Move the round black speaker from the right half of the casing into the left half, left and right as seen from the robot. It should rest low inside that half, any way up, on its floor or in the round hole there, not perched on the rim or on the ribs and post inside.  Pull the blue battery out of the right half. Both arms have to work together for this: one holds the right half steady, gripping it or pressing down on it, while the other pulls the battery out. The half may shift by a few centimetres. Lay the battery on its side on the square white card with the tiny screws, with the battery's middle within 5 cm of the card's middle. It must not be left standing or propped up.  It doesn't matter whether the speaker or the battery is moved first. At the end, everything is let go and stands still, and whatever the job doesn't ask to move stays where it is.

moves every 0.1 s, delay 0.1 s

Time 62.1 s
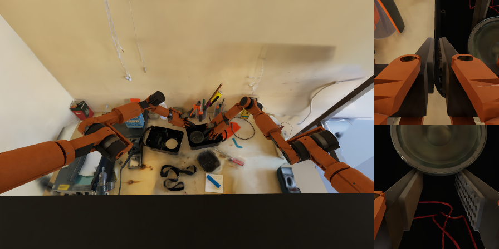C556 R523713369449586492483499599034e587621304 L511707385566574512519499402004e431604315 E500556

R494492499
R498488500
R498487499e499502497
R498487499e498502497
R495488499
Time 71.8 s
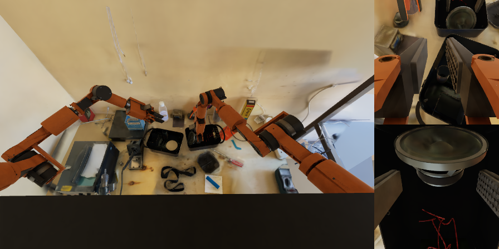C556 R510709370497600499486500599071e553604308 L462674378566574513520500402020e370613300 E500556

R498504500
R499504500
R499504501500500499500
R499504501
R497502501e495495500
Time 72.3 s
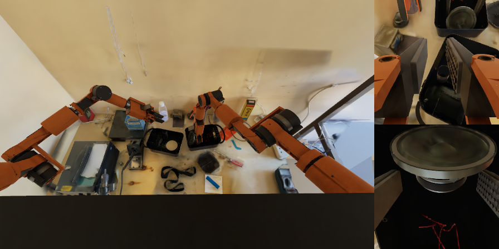C556 R509711370498600499486500599071e549600309 L462674378566574513520500402020e370613300 E500556

R498504500e495495501
R498504501
R499504500
R498503500
R499502500
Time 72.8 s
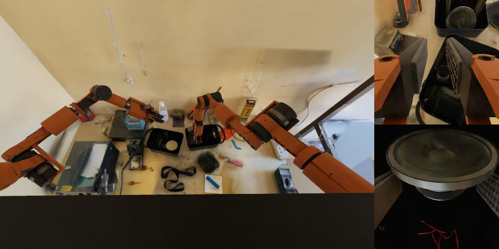C556 R508713369498600500486500599071e545596309 L462674378566574513520500402020e370613300 E500556

R500502501
hold
hold
R500501500500500500494
R500501500500500500494
R500500500500500500487
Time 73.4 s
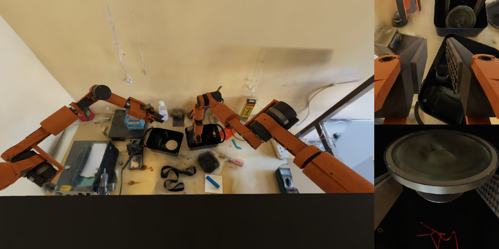C556 R508712370498600500486500599069e544595309 L462673378566574513520500402020e370613300 E500556

R500500500500500500487
R500501500500500500494
R500501500500500500494
R500500500500500500494
R500500500500500500504e504505499
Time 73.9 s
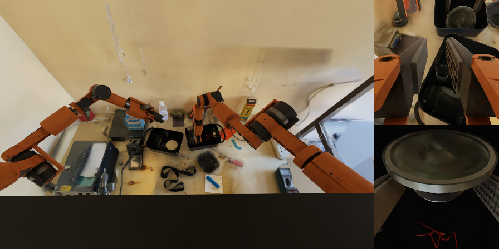C556 R508712370498600500486500599067e545595309 L462673378566574513520500402020e370613300 E500556

Re504505499
hold
hold
R501495500
R502490500
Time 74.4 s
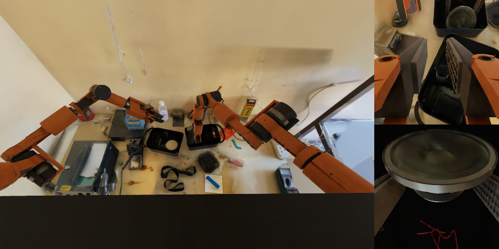C556 R508711370498600500485500599067e546596309 L462673378566574513520500402020e370613300 E500556

R501489500e521524495
R503488499
R502487499
R502488500
R501493500
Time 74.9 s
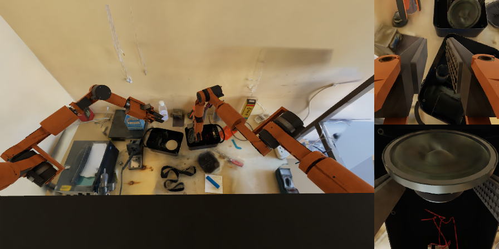C556 R508705369498600499485500599067e554604308 L462673378566574513520500402020e370613300 E500556

R501493500e501506496
R501489500e502506496
R500487499
R501489500
R501492500
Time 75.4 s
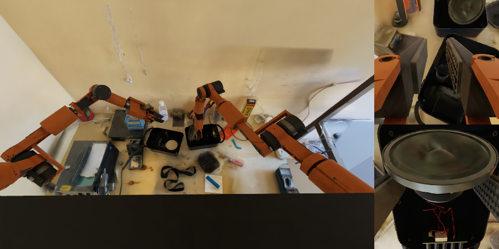C556 R508699369498600499485500599067e555605308 L462673378566574513520500402020e370613300 E500556

R501492500
R501495500
hold
hold
hold
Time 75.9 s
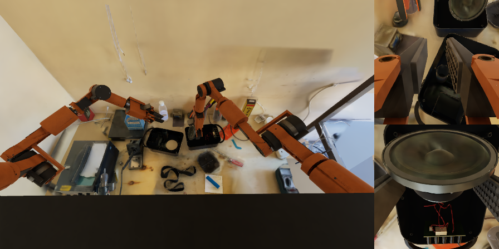C556 R508696369498600499485500599067e556606308 L462673378566574513520500402020e370613300 E500556

hold
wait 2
R494500499500501503500
R488500497500502506500
R490500497500502505500
R490501497500502505500
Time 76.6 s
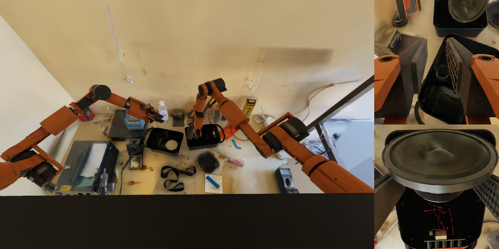C556 R506695369493600500487499599066e558608307 L462673378566574513520500402020e370613300 E500556

R487500497500502507500
R486500496500502507500
R486501496500502507500
R489501497499502506500
R489500497499502506500
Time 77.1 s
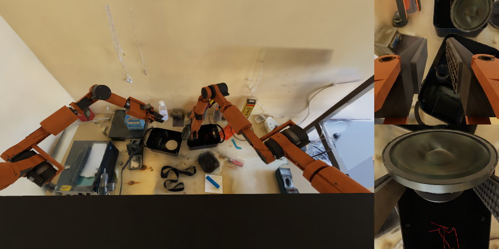C556 R499696367482598500491499600066e560612304 L462673378566574513520500402020e370613300 E500556

R486499497500502507500
R486500496500503507500
R487500496500503506500
R488501496500502506500
R488501497500502506500
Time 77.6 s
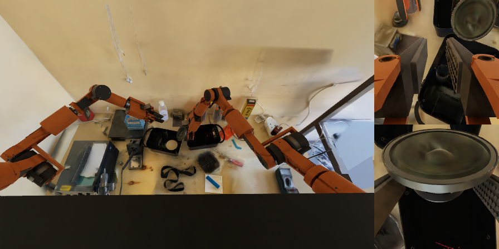C556 R492695365470595501496498600066e561616301 L462673378566574513520500402020e370613300 E500556

R487500496499502507500
R486500496499502507500
R486500496500502507500
R488500497500502506500
R489502497500502506500
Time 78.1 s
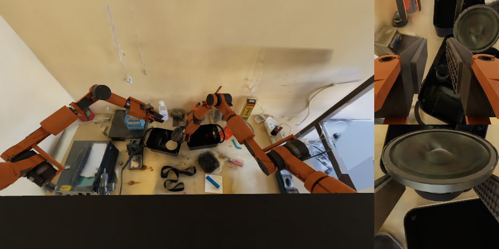C556 R485695363458591501500499600066e562619297 L462673378566574513520500402020e370613300 E500556

R487504496500502506500
R486505496499502506500
R486504497499502506500
R488503498500502505500
R490506498500501504500
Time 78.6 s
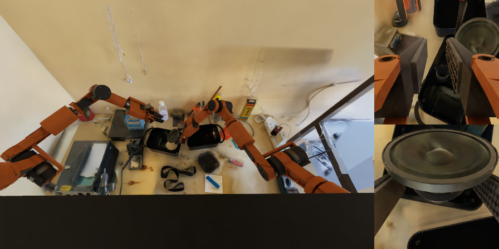C556 R480697362449586502504500600066e562622294 L462673378566574513520500402020e370613300 E500556

R491510498e501501500
R491511499500501502500e501500501
R492510500500501503500
R494511499
R495512500
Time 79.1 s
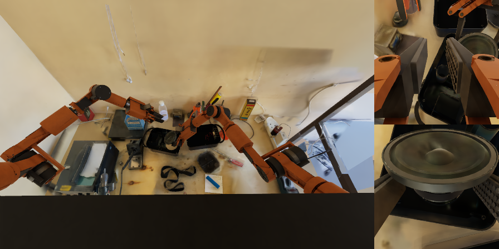C556 R475702361445583503506500600066e561622294 L462673378566574513520500402020e370613300 E500556

R495511500
R496510500
R497509500
R498505500
R497504500
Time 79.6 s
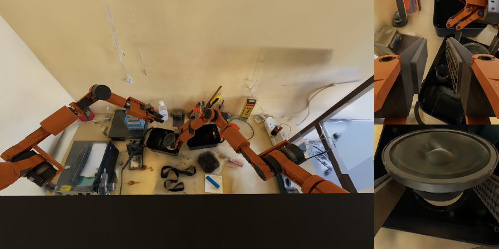C556 R473707361445583503506500600066e559620295 L462673378566574513520500402020e370613300 E500556

R497506501
R498507500
R498506501
R498505500
R497504500
